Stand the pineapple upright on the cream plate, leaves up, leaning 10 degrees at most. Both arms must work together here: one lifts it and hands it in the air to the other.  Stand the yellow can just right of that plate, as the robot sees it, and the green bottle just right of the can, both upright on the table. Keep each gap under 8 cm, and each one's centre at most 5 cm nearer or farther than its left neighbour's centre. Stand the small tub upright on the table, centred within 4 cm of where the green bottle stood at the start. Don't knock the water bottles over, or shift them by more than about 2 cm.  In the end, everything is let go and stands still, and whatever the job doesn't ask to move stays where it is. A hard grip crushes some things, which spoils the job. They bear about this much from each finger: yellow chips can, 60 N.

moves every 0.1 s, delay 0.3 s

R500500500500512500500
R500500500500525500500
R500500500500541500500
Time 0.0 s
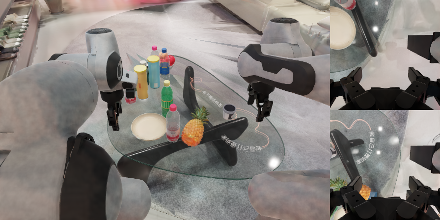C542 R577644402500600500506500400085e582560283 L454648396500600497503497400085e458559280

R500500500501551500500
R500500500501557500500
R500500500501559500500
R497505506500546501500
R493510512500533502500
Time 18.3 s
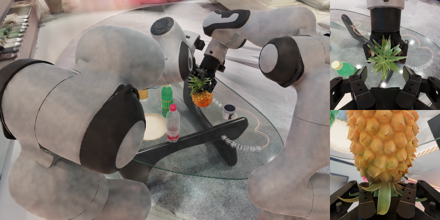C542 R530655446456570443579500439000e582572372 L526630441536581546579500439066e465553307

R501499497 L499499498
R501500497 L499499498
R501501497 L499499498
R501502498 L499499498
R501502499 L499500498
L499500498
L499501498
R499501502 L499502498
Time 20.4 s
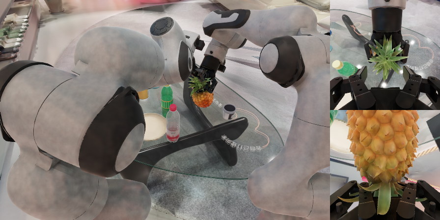C542 R530655445457570444579500439000e582571371 L526630440536581547579500439066e465553306

L514519522494497508500
L514520526495498505500
L512520527496499503500
L509515523497500501500
L507512522
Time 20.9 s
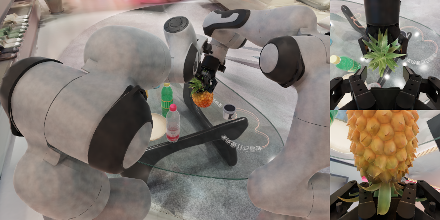C542 R530655445457570444579500439000e582571371 L529634439526586543580505441066e468553308

L507510520
L507509519
L507509519
L507507518
L507508518
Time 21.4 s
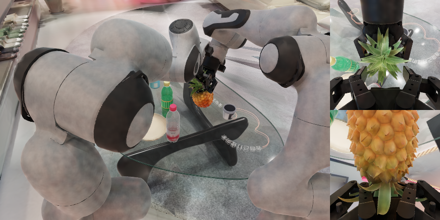C542 R530655445457570444579500439000e582571371 L530640442525588539580504441066e468553316

L507508519
L507506518
L507505517
L506503517
L505502516
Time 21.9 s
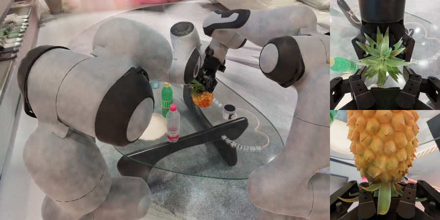C542 R530655445457570444579500439000e582571371 L531642443525589539580504441066e468553318

L505501516501499500460
L505501515501499500460
L505501513500500500460
L504502510500500499460
L503502506500500499462
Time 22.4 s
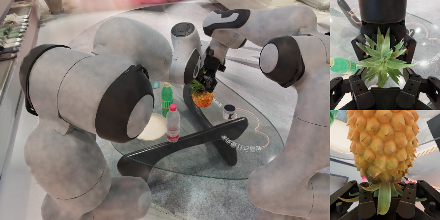C542 R530655445457570444579500439000e582571371 L531643444524588540581505441059e468553320

R499499497 L501502503500500500467
R498499496 L500501501500500500467
R497499495 L499501501500500500467
R497499495
R497499496
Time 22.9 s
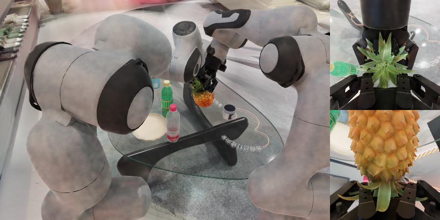C542 R531655446456571445579501438000e582571371 L533643447525588540581504441033e468553324

R498499496
R498499496
R498499496
R498499496
R498499496
R499499496
R499499496
R499499496
R499499497
R499499497
R499499497498500500540
R499499497499500500540
R499499497499500500540
R499500498499500500540 L500497500
R499500498499500500540 L500497500
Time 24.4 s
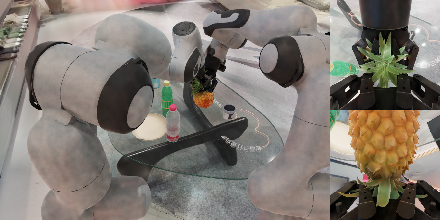C542 R530655446456571444579501439006e582571371 L533644447525589539581504441033e467553324

R499500498499500500540 L501497500
R499500499499500500538 L501496500
R499501500500500500526 L501496499
R499501501500500500514 L501495500
L501495499
